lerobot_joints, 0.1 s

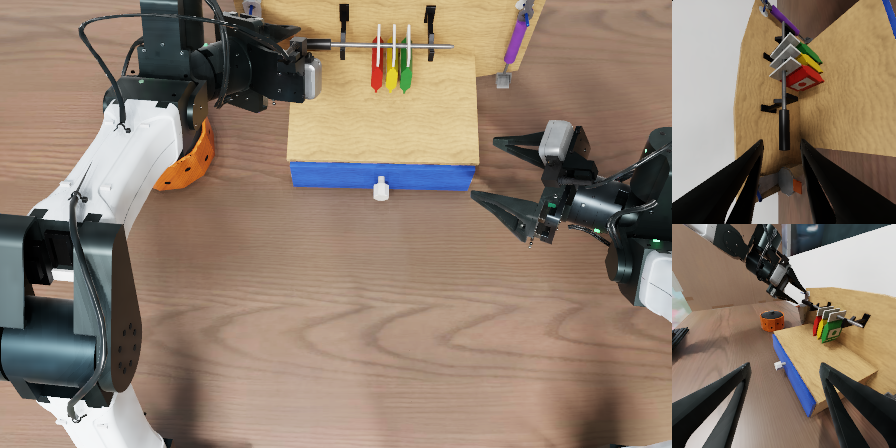R joints -5 92 36 30 -70 -24, 350 -127 181, 41 90 -15, 91 -41 -1, 70. L joints -7 110 78 -6 35 87, 506 104 194, 59 -64 -50, -64 1 -77, 39. Camera 11 34 915, 35 2 -94, 1 -100 -2
{"right_j1.pos": -4.9, "right_j2.pos": 92.3, "right_j3.pos": 36.2, "right_j4.pos": 29.8, "right_j5.pos": -69.8, "right_j6.pos": -24.4, "right_grip.pos": 77, "left_j1.pos": -6.9, "left_j2.pos": 110.4, "left_j3.pos": 78.1, "left_j4.pos": -5.7, "left_j5.pos": 35.0, "left_j6.pos": 86.9, "left_grip.pos": 43}

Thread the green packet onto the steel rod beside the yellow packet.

{"right_j1.pos": -4.9, "right_j2.pos": 92.3, "right_j3.pos": 36.2, "right_j4.pos": 29.8, "right_j5.pos": -69.8, "right_j6.pos": -24.4, "right_grip.pos": 77, "left_j1.pos": -4.8, "left_j2.pos": 103.9, "left_j3.pos": 72.6, "left_j4.pos": -7.5, "left_j5.pos": 37.8, "left_j6.pos": 88.9, "left_grip.pos": 44}
